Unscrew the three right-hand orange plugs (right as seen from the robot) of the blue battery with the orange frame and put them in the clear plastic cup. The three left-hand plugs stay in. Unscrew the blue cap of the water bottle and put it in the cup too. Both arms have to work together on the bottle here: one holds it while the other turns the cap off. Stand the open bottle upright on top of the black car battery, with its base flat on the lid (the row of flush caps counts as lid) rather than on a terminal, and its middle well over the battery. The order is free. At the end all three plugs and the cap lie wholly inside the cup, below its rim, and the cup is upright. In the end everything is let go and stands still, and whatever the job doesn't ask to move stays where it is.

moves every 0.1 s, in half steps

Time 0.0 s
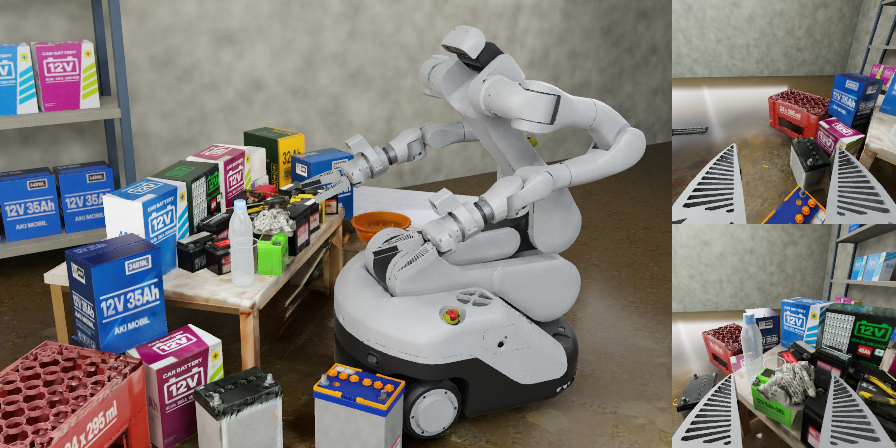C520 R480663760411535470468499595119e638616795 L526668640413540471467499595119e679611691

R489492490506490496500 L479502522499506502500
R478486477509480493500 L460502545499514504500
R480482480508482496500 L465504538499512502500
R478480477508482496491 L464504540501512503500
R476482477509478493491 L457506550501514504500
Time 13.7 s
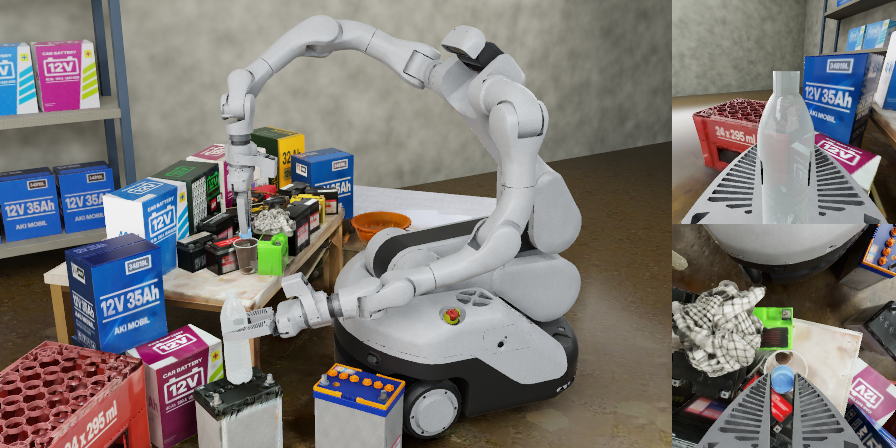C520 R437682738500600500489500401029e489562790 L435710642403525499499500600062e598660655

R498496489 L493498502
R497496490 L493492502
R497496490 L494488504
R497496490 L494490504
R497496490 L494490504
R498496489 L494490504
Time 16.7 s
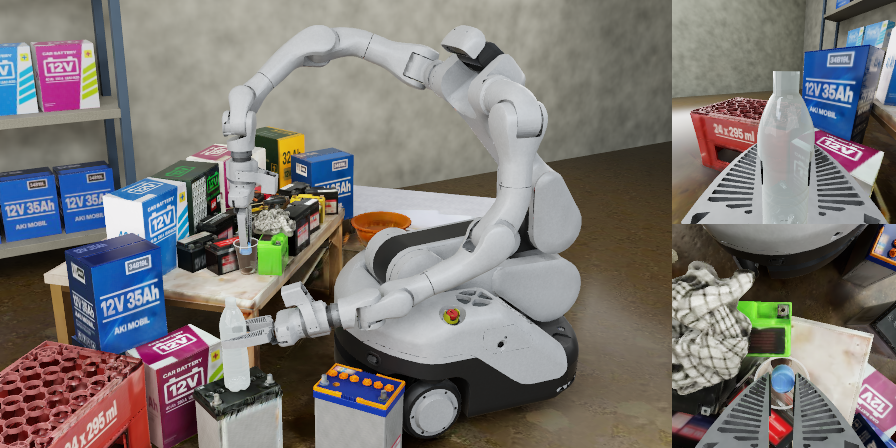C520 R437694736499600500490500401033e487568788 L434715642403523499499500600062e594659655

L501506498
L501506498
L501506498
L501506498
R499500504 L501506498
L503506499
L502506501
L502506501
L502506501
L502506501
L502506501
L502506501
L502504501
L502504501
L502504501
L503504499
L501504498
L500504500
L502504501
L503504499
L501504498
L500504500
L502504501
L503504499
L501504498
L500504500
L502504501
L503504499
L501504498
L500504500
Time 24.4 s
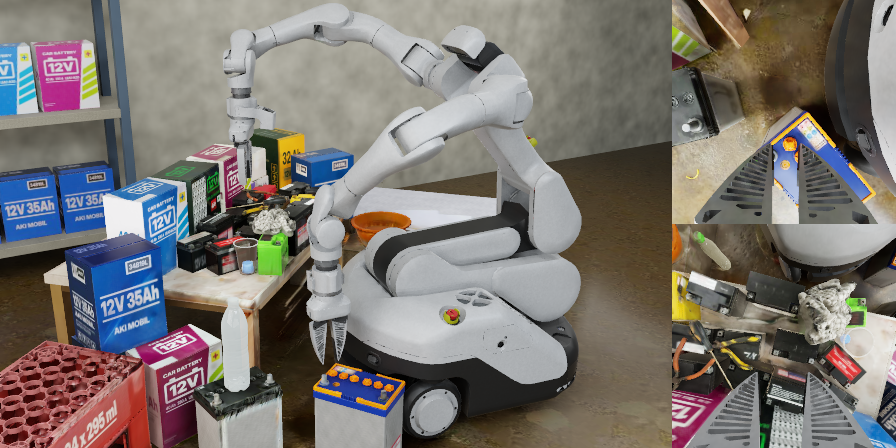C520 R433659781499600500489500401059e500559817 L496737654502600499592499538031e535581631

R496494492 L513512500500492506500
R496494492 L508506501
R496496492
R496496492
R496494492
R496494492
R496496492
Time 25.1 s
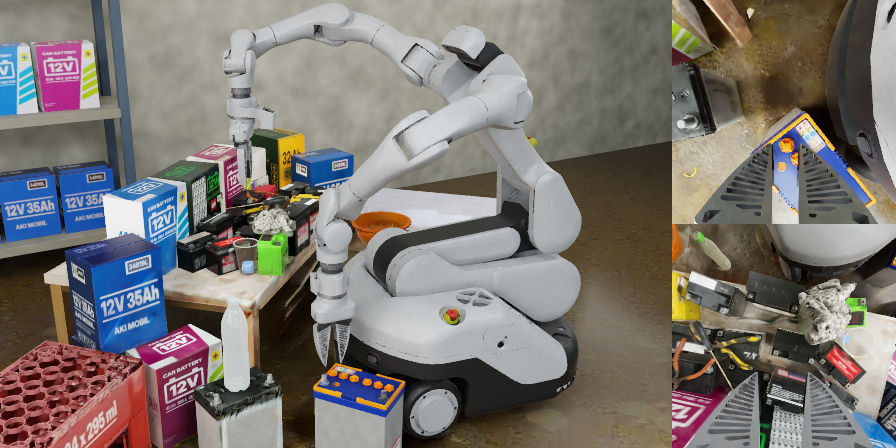C520 R433659781499600500489500401059e500559817 L497738654500600500591500540031e537583629

R496496492
R496494492
R496494492
R496496492
R496496492
R496496492
R496494492
R496494492
R496496492
R496496492
R496496492
R496496492
R496496492
R499498496
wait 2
L500504500
L500508500
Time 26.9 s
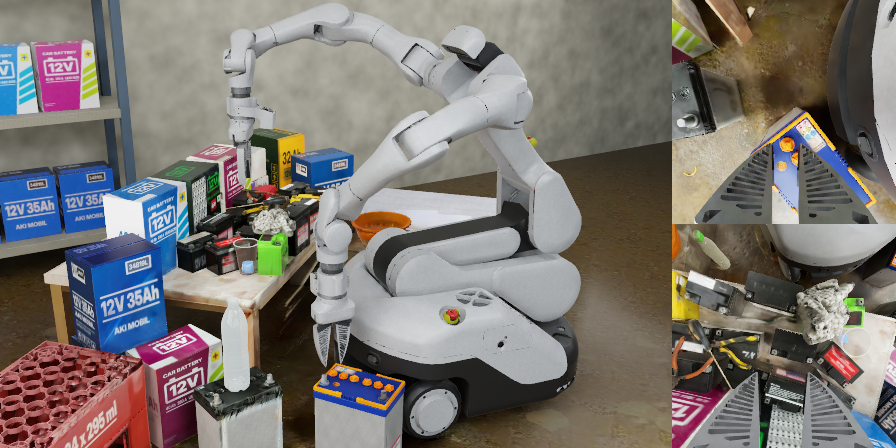C520 R433659780499600500489500401059e500559816 L497738654500600499591500541031e537583629

L501518503
L501528503
L501532504
L502534507
L502526507
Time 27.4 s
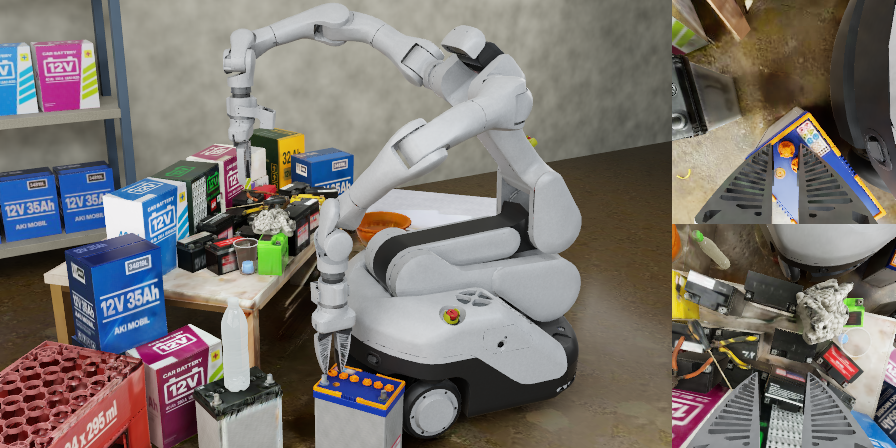C520 R433659780499600500489500401059e500559816 L498745653500600499591500541031e536588631

L501518504
L499508504500502500495
L499502504500502500495
L499500502500502500490
L500500500500500500490
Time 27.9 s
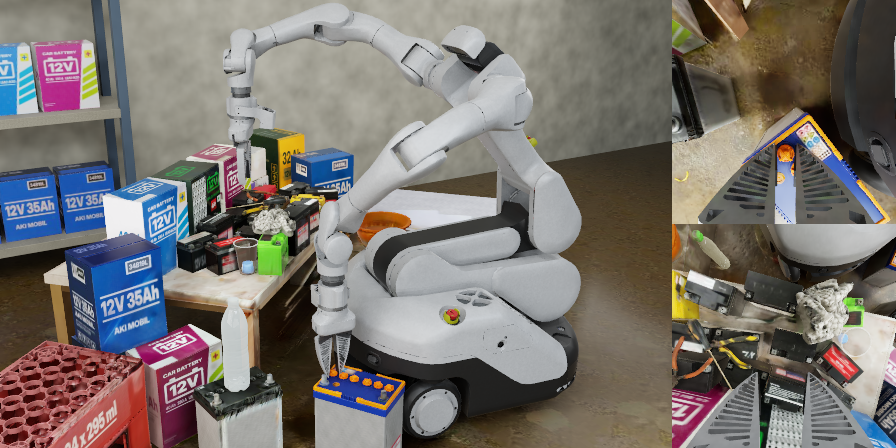C520 R433659780499600500489500401059e500559816 L498746654500600499591500541021e536589632

L499500502500500500490
L500500500500502500490
L500500500500502500495
L500500500500500500495
L500502500502490501495
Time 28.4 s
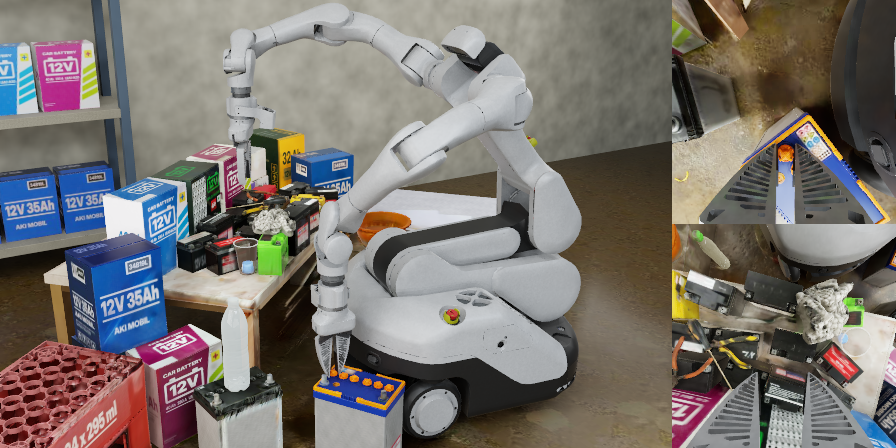C520 R433659780499600500489500401059e500559816 L498746654500600499591500542020e536590631

L500500500500482500505
L500500500500468500500
L500502500500460500500e517526483
L500502500500456500500
L503502499500452500500
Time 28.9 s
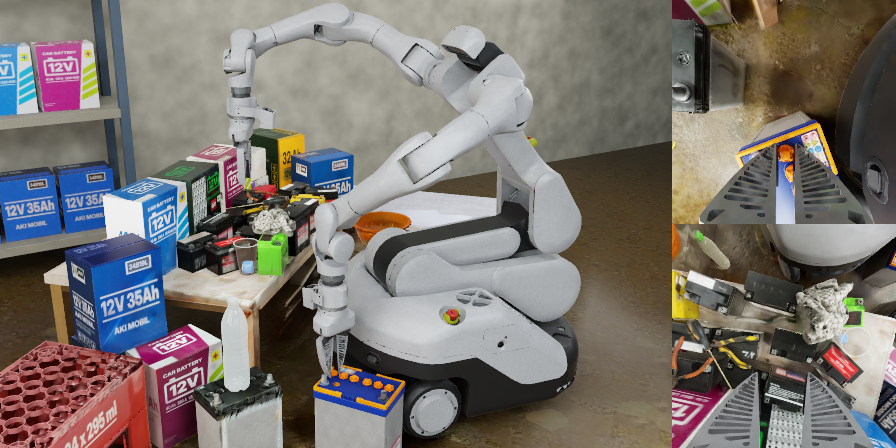C520 R433659780499600500489500401059e500559816 L498746654501600499573500569020e539594628

L501502498500452500500
L500502500502452501500
L500502500502452501500
L500502500500452500500
L500502500500452500500
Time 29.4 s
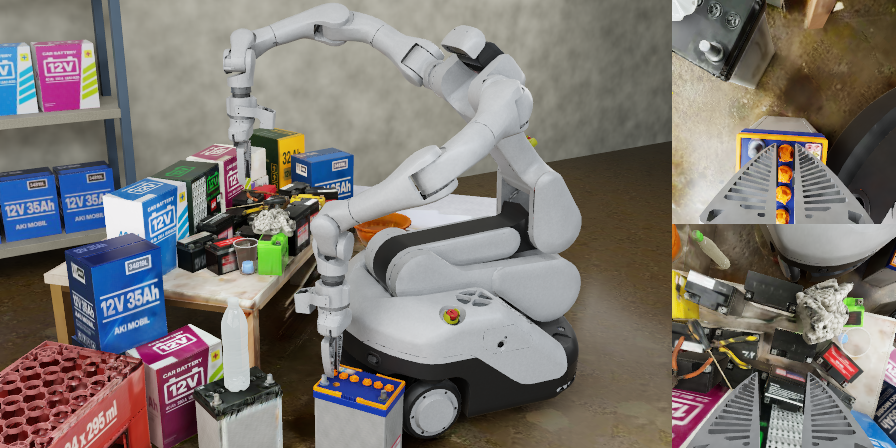C520 R433659780499600500489500401059e500559816 L498746654501600499537500593020e543600625

L500502500500452500500
L498502499502456501500
L498500499502460501500
L498500499500462500500e522522485
L498500499500464500500e522520487
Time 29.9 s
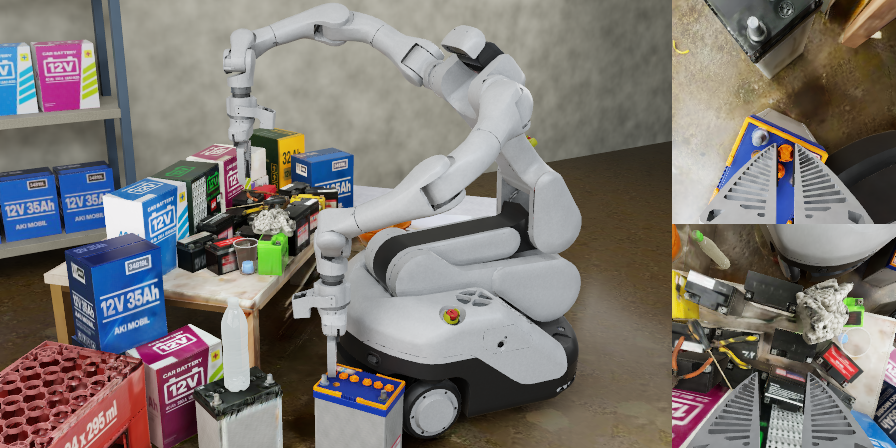C520 R433659780499600500489500401059e500559816 L498746654502600500501500600020e547605622

L500502500501466503500
L498502499499468502500
L498500499500472500500
L496498499500474500500
L498492499499482502500
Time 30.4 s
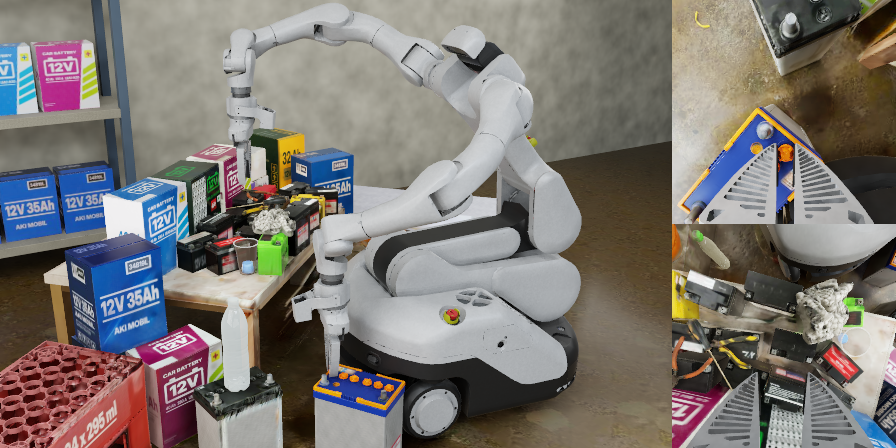C520 R433659780499600500489500401059e500559816 L497745654501600500477500597020e550607620

L498486499499488502500e499476491
L498480499499492502500e492468493
L492472497
L489480496
L493492495
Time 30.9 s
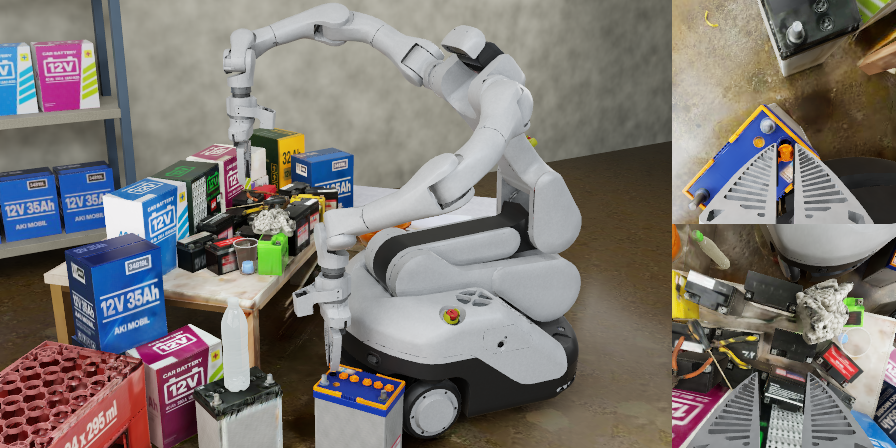C520 R433659780499600500489500401059e500559816 L498741654501600500473500596020e550603619

L496498499
L496498499
L496498499
L496500499
L496500499
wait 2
L498490499
L498480499
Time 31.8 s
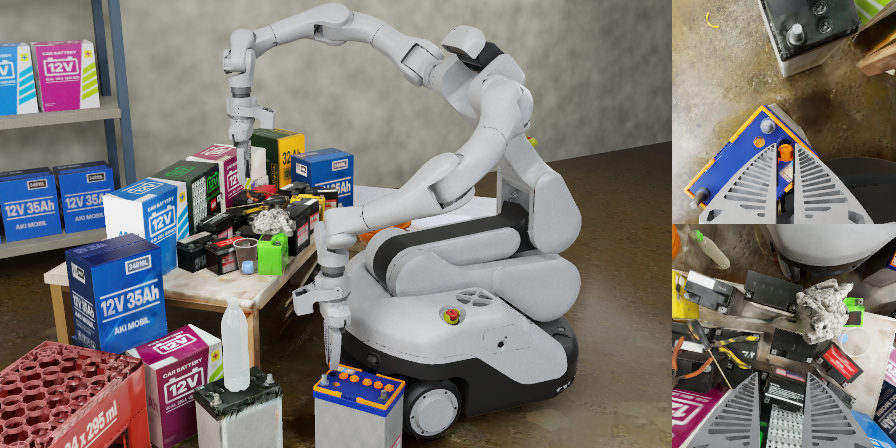C520 R433659780499600500489500401059e500559816 L498740654501600500472500596020e551601618

L496456501502502501500
L492438504e496448488
L479414522501510504500e490434492
L453396536499516510500
L441394559497524514500
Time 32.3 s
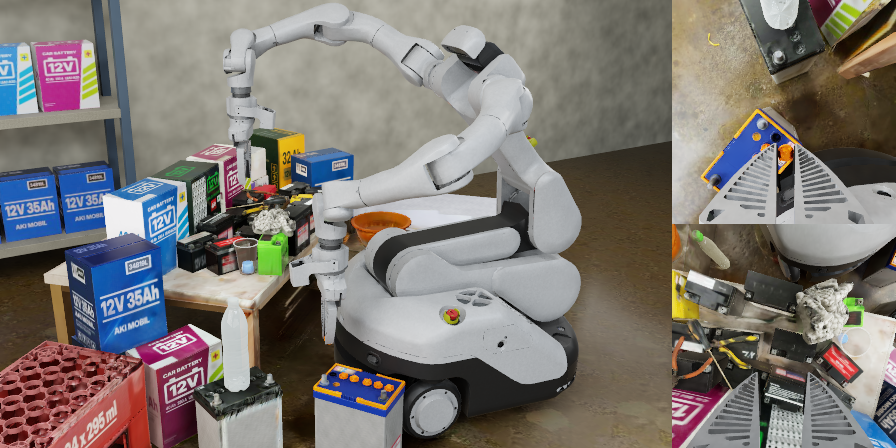C520 R433659780499600500489500401059e500559816 L493722659498600500480500598020e549590617

L436400577498532516500
L436402590498536516500e460434535
L434402589498536516500e455426543
L427398591498536518500
L432402590498536516500
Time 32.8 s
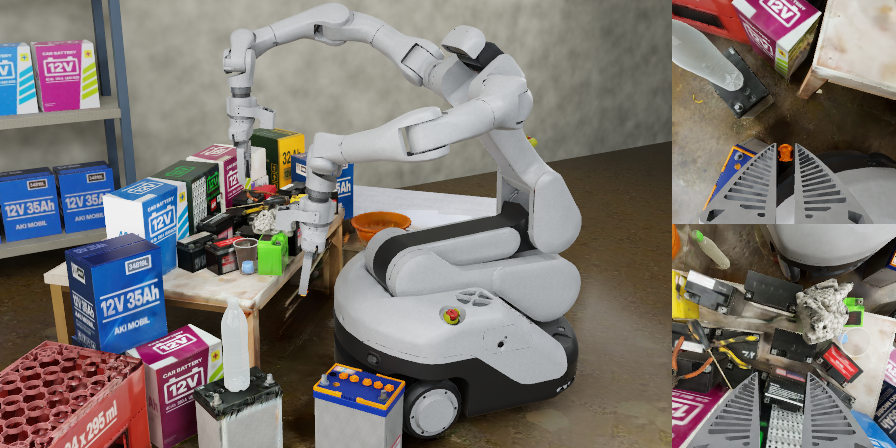C520 R433659780499600500489500401059e500559816 L478699680484599501508500600020e540576626

L431414598498536516500
L426424599496536516500e458440576
L427440608497534514500e454446592
L420448610496532516500
L422468617497530514500
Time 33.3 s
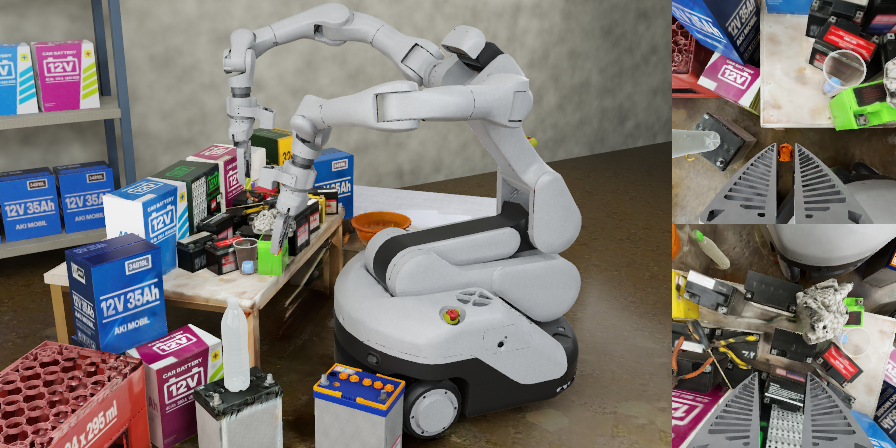C520 R433659780499600500489500401059e500559816 L459683706472596506535504594020e531566645

L425484622498528512500
L432500618497526509500
L441510611497522508500
L456510593498518506500
L466508577499514504500
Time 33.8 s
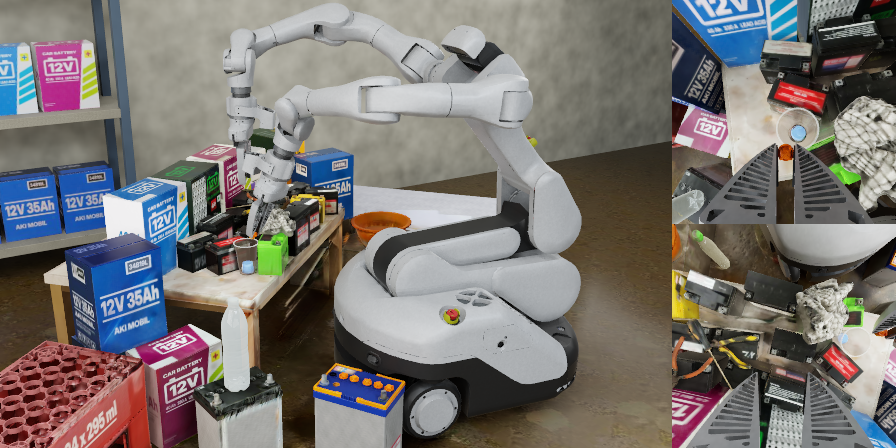C520 R433659780499600500489500401059e500559816 L442683731465593511551509586020e525568670

L480508550499510502500
L489508530499506502500e500514536
L499506510e500512513
L504504506
L504502501
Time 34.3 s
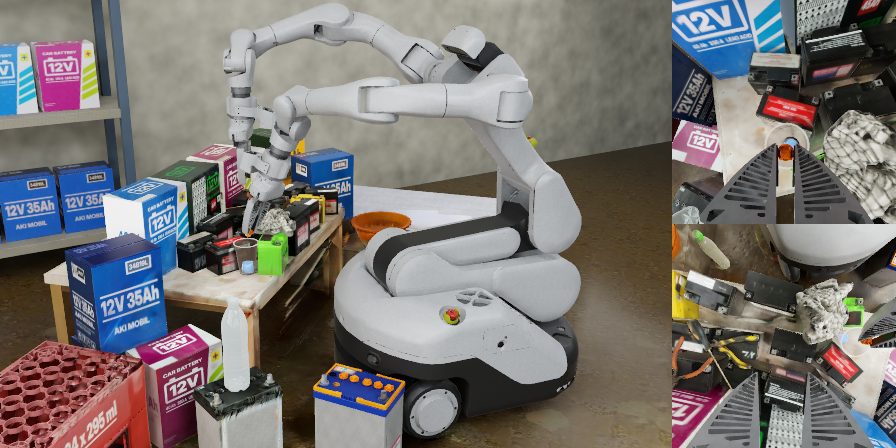C520 R433659780499600500489500401059e500559816 L439683736464593512553510584020e525570678

L504502501
L504502499
L504502499
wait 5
L498506499
L496510501
L490524503
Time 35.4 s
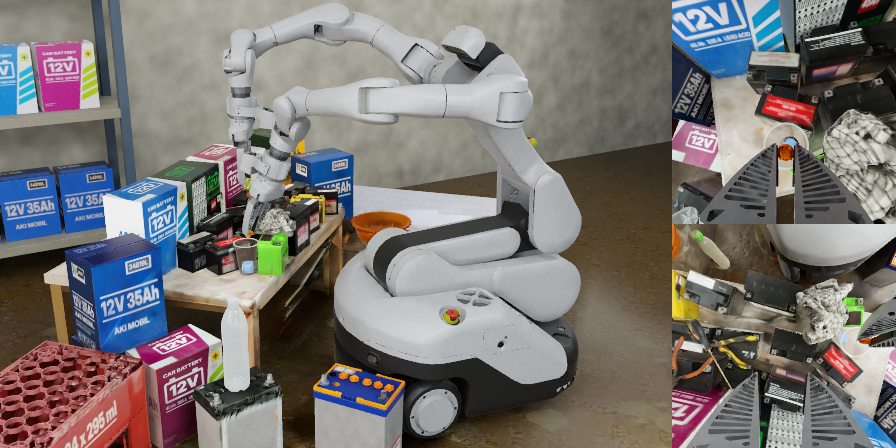C520 R433659780499600500489500401059e500559816 L439685736465593512554510584020e525571679

L486536503
L485540505
L484538509
L487528508
L491518507
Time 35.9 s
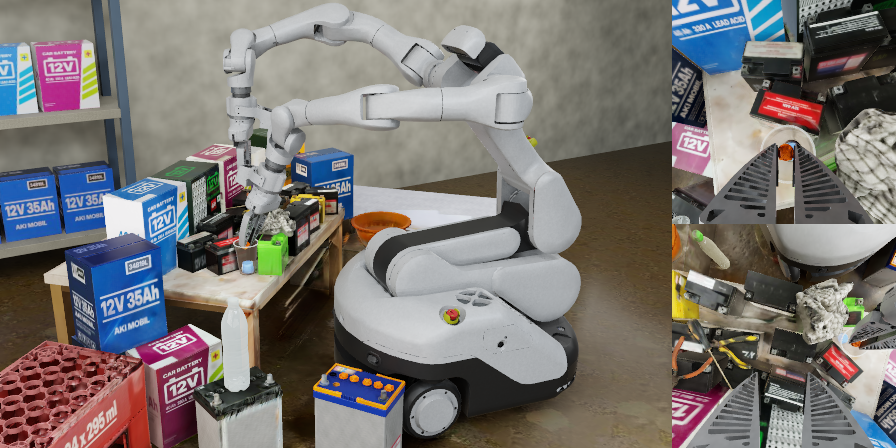C520 R433659780499600500489500401059e500559816 L436693736465593511554510584020e525575686

L494508506500500500514
L494504504500500500506
Le499508497
Le498508489
L504506495
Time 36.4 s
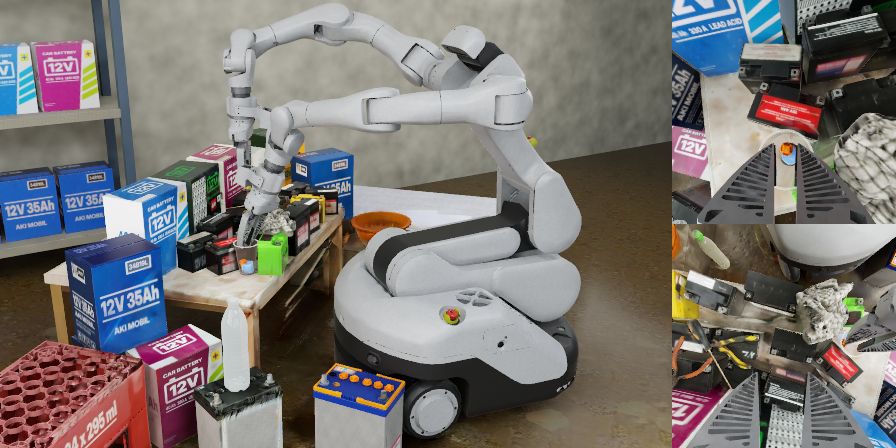C520 R433659780499600500489500401059e500559816 L435694738465593512554510584025e526577688

L502504494
L499500497
hold
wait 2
L503490499500500500495
L507482498500500500495
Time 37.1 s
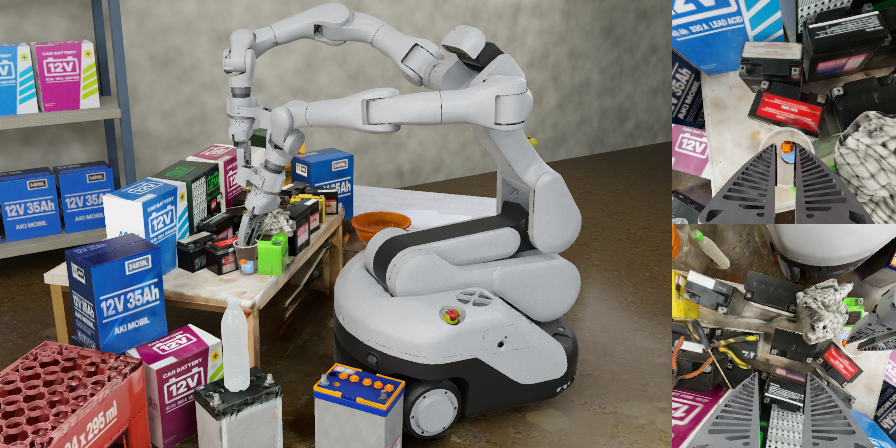C520 R433659780499600500489500401059e500559816 L436693737465593512554510584021e525577685

L516460491
L522442485
L539442450497508497511
L555452422494514494511
L568470393493518491507
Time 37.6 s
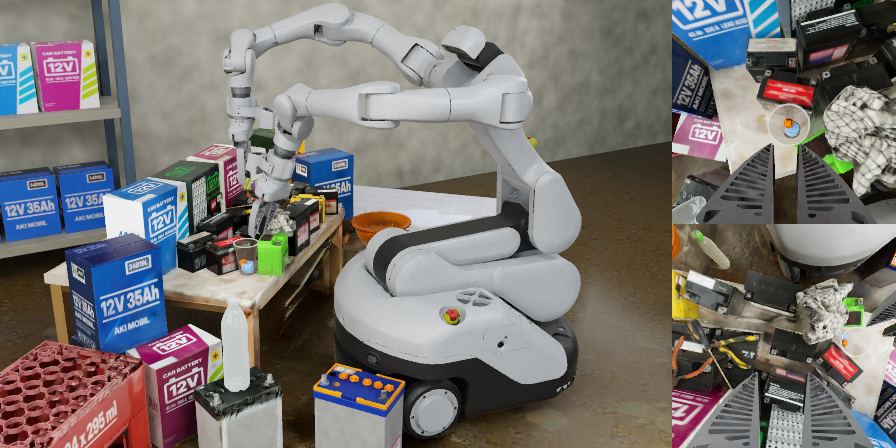C520 R433659780499600500489500401059e500559816 L447682728470595512560509579030e525570666

L575484380491520488500
L577500373490520488500
L577508373490520488500
L580526376490520488500
L582536378491520488500e539482421
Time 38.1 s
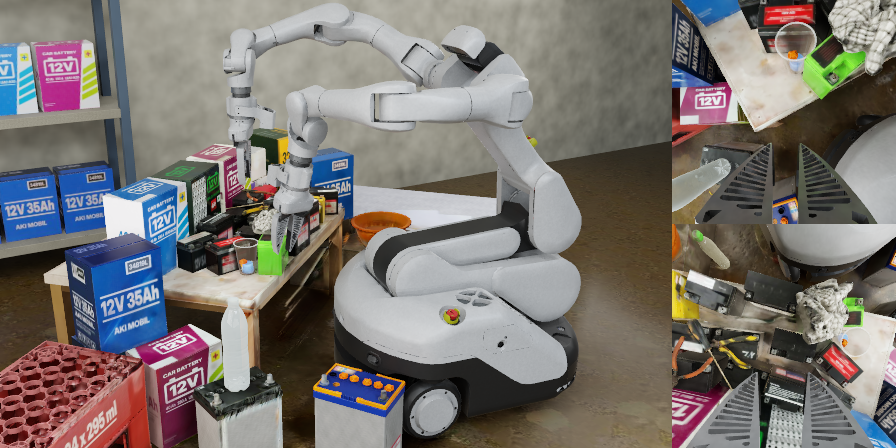C520 R433659780499600500489500401059e500559816 L467685699482598508575508565030e531566642

L583552387491518488500e538484431
L568552399494516492500
L566566409494516492500
L570578412496514492500
L569582419497514490500
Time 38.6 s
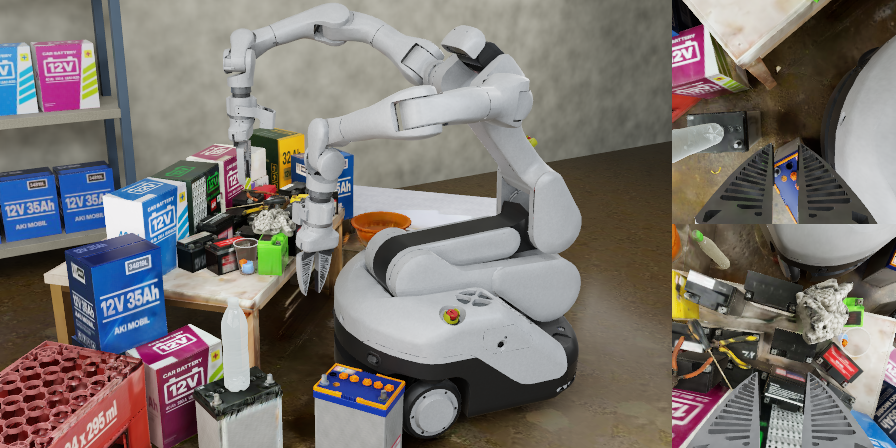C520 R433659780499600500489500401059e500559816 L486702673492600503585505553030e539567628

L571586419497514490500e523518466
L568586422496514492500
L564582423496516492500
L551588440498512493500
L543598456499508496500
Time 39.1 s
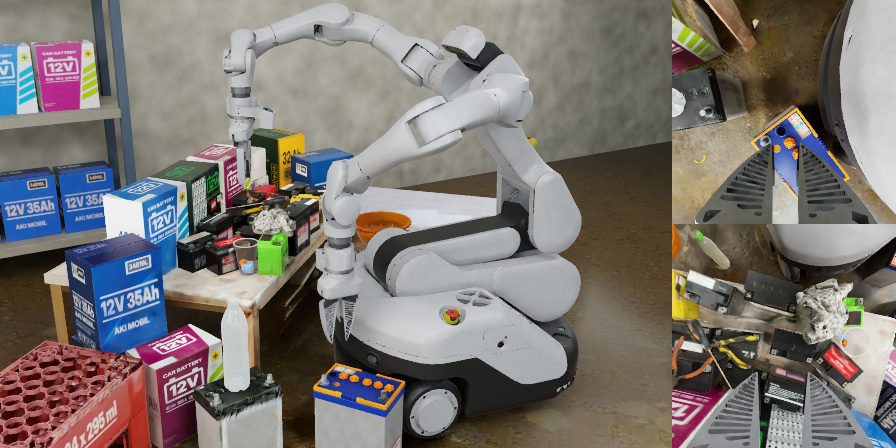C520 R433659780499600500489500401059e500559816 L501725653499600499591501542030e543574622

L528592476e502566494
L518580492501502498500e497564501
L510556501
L506538506
L499518508
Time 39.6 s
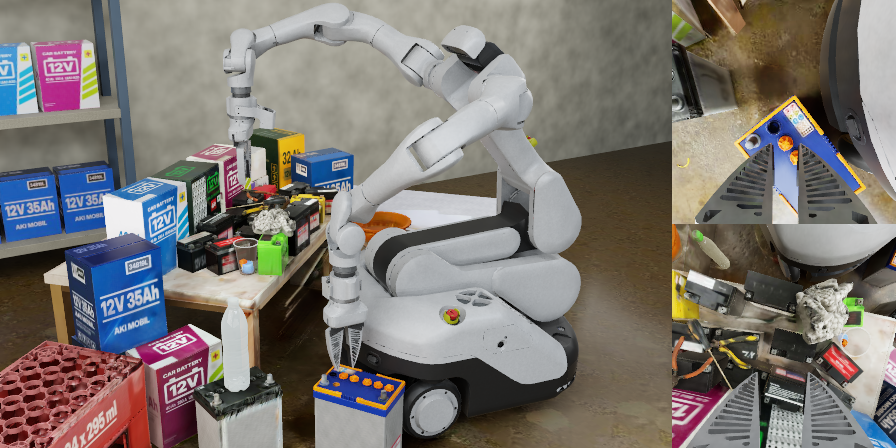C520 R433659780499600500489500401059e500559816 L505739650500600499591500541030e543585622

L498506506
L496500505
L496500505
L496500505
L496500505
L496500505
L497500503
hold
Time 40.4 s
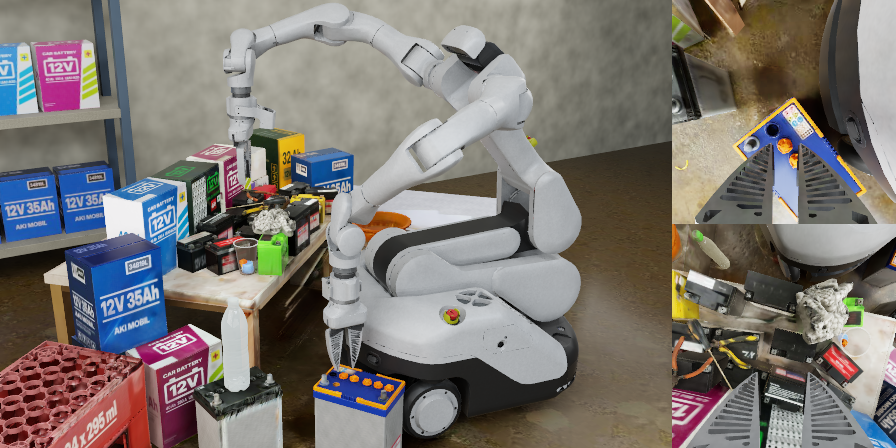C520 R433659780499600500489500401059e500559816 L504740651500600499591500541030e542586623

hold
hold
L498506499
L498512499
L500524500
L502532501
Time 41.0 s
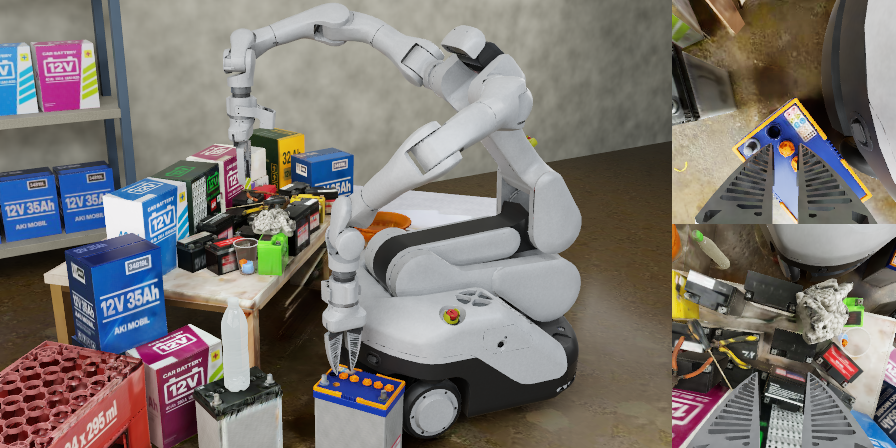C520 R433659780499600500489500401059e500559816 L504743650500600499591500541030e542588623

L502528501
L502520501
L502510501500500500495
L502504501500500500495
L502502501501500498490
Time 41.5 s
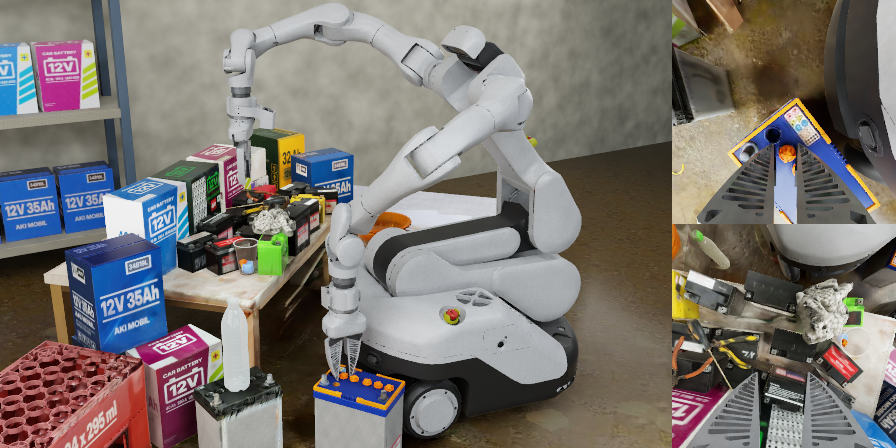C520 R433659780499600500489500401059e500559816 L504746650500600499591501541025e541590624

L502502501501500498490
L502502501500500500490
L500502500500500500490
L500502500500500500495
L500502500500500500495
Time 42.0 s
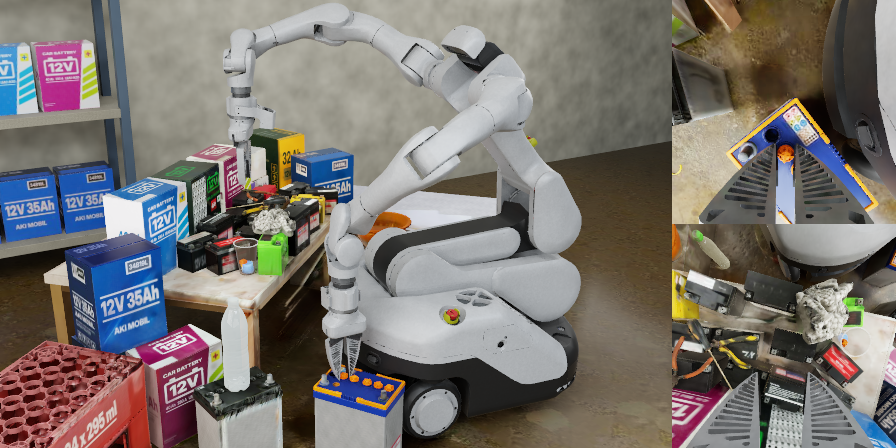C520 R433659780499600500489500401059e500559816 L504746651501600499591500541021e541591624

L500502500500490500495
L500502500500480500505
L500502500500468500500
L500502500500460500500
L501502498500454500500
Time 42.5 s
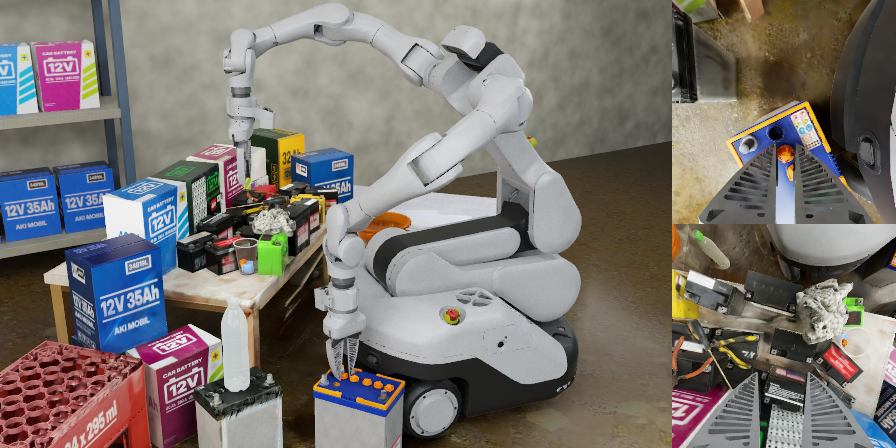C520 R433659780499600500489500401059e500559816 L504746651501600499578500562021e543594623

L501502498500452500500e526536482
L501502498500452500500e527538484
L503504499500452500500
L501502498500452500500
L501502498500452500500
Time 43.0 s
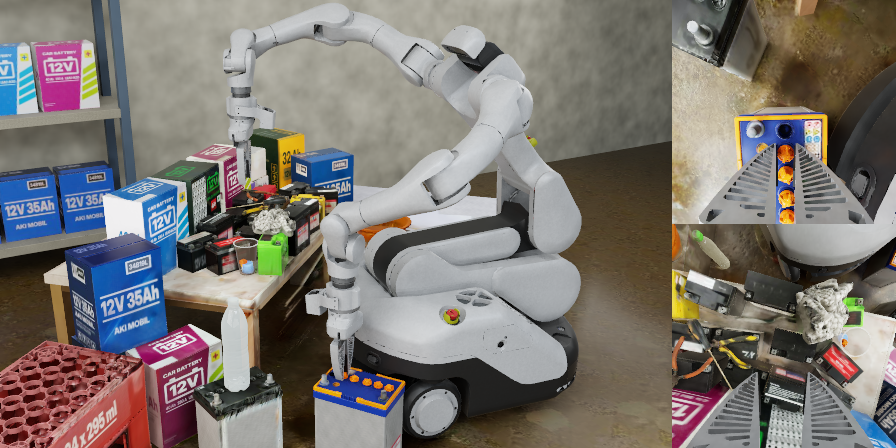C520 R433659780499600500489500401059e500559816 L504746651501600499545500589021e549601620

L501502498500452500500
L500502500500450500500
L500502500500454500500
L500502500502460501500
L498500499502462501500
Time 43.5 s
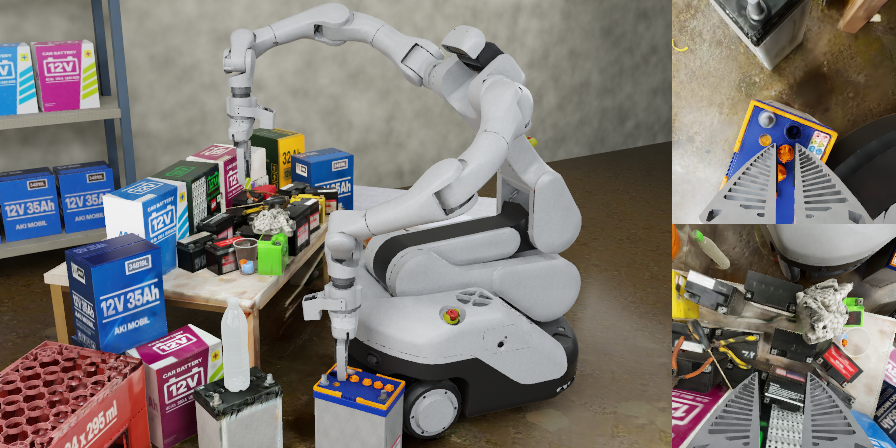C520 R433659780499600500489500401059e500559816 L504746651501600500507500600021e553606618

L498500499500464500500
L498500499500466500500
L498498499499468502500
L498496499499472502500
L498496499502474501500
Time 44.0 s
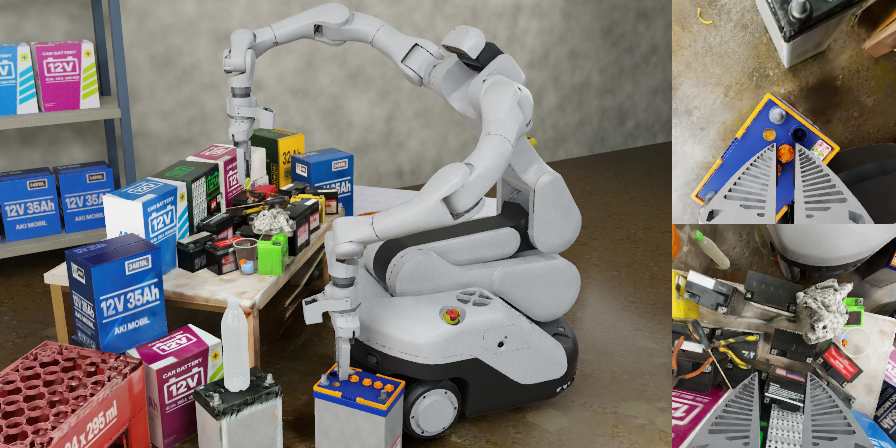C520 R433659780499600500489500401059e500559816 L504746650501600500480500598021e556607616

L498490499502480501500
L498486499500486500500e496476494
L497480501500494500500e491468495
L496470501
L496478499
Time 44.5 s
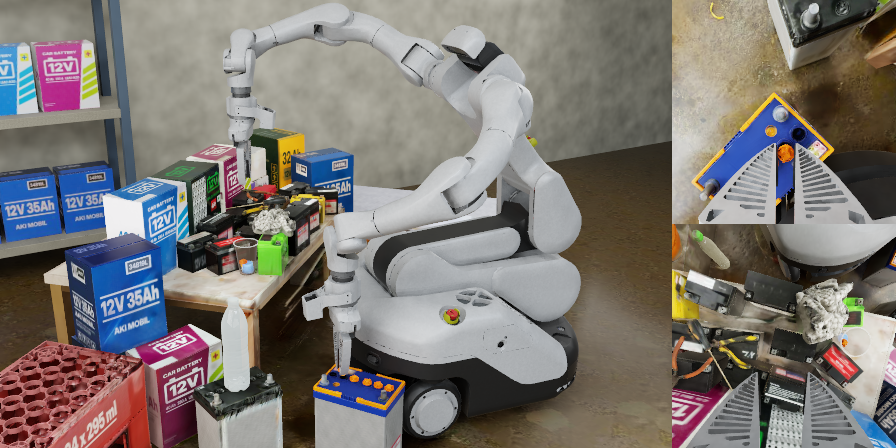C520 R433659780499600500489500401059e500559816 L503742651501600500473500596021e556604614

L501492498
hold
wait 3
L502492501
L502484501
L499462502
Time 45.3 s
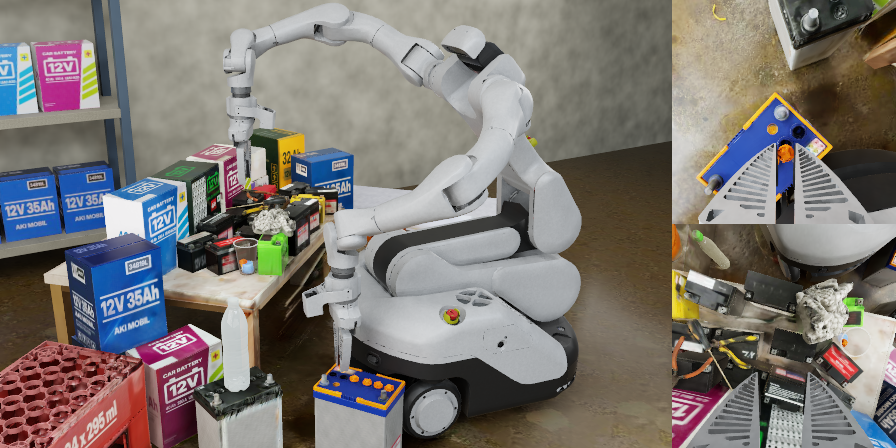C520 R433659780499600500489500401059e500559816 L504739651501600500472500596021e556601614

L496442505499502502500e500452487
L479420518500508506500e493438491
L456402529499512510500
L439400551498520512500
L435406570499528515500
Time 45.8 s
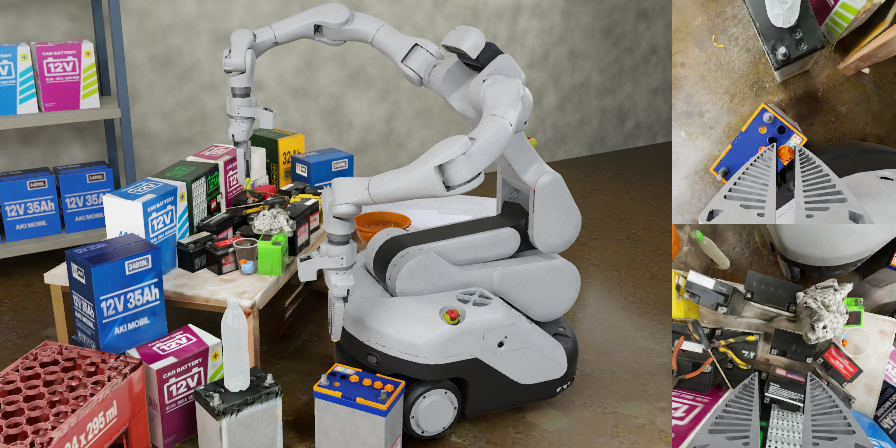C520 R433659780499600500489500401059e500559816 L497719658496600499483500598021e554590613

L431408586499534515500
L433410586499534515500e450436538
L431410586498532516500e451432542
L427406584498532516500
L430412590499534515500
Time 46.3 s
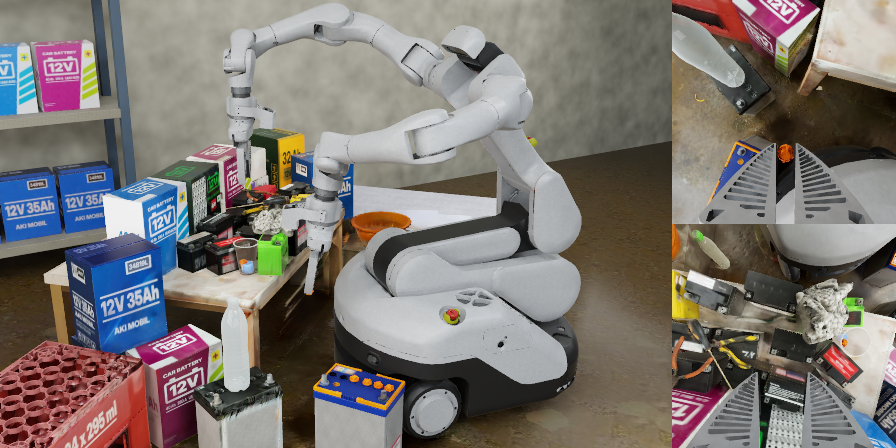C520 R433659780499600500489500401059e500559816 L481698679484599501510500600021e543577622

L428418593499534515500
L427432597497532514500e450444574
L424442600497530514500e450444586
L418452605496530516500
L419466609497528514500
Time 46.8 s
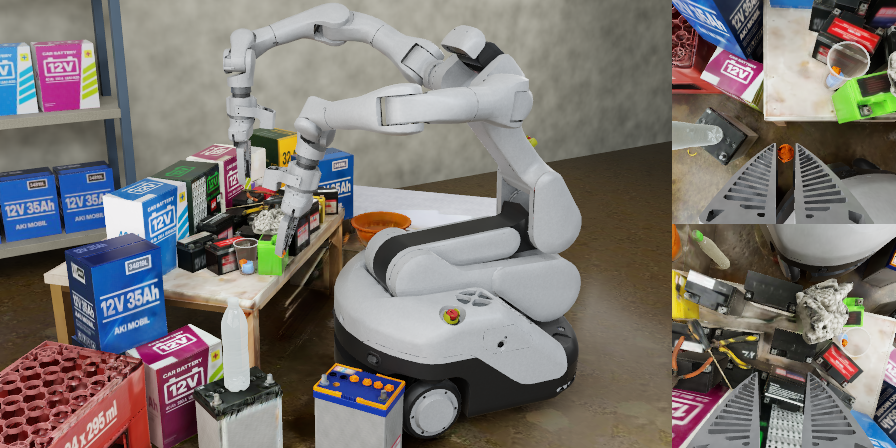C520 R433659780499600500489500401059e500559816 L462683703473596506534504594021e532567641

L425484615499526510500
L427496616499524510500
L436506609499522508500
L442510602500518506500
L456510582499514504500
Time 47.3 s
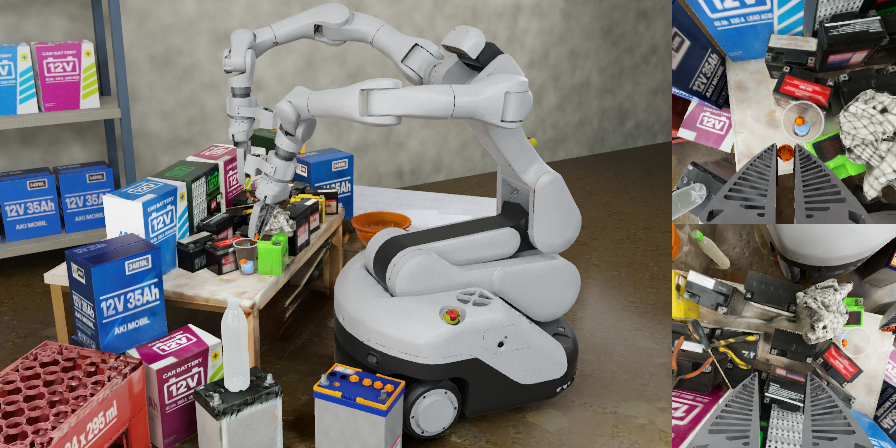C520 R433659780499600500489500401059e500559816 L443682728466593511549508587021e525568666

L467508569499512504500
L480508544497508501500
L489506530498506499500
L497504514
L501504504e499506497
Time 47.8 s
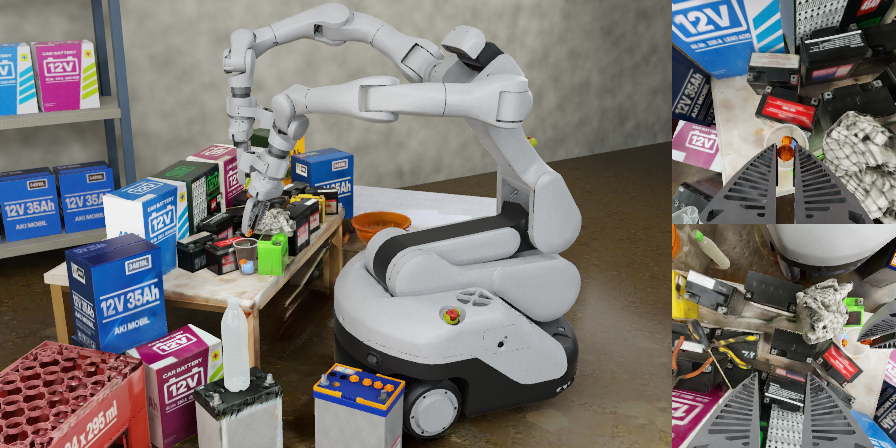C520 R433659780499600500489500401059e500559816 L439683736465593512554510584021e525569680

L503504497e497506490
L505506498
L503504497
L503502499
L503502499
L503502499
L503502499
L503502499
L503502499
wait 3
L498506499
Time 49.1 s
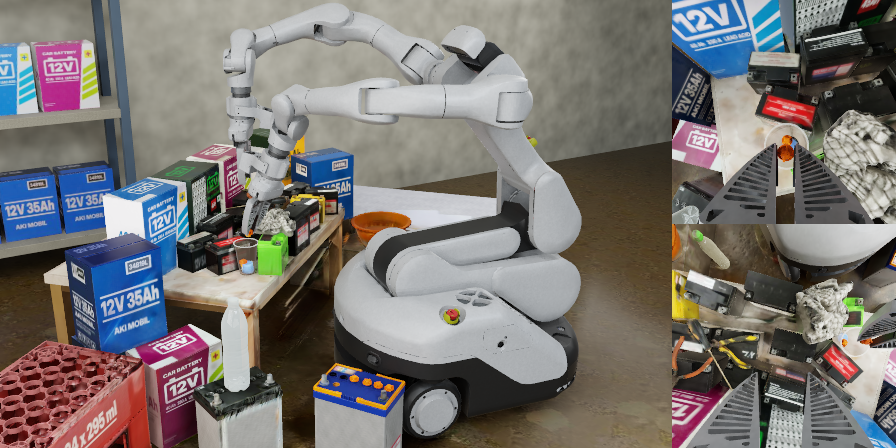C520 R433659780499600500489500401059e500559816 L439684736465593512554510584021e525571680

L497512501
L494524504
L489534507
L486538510
L485538512e502530524
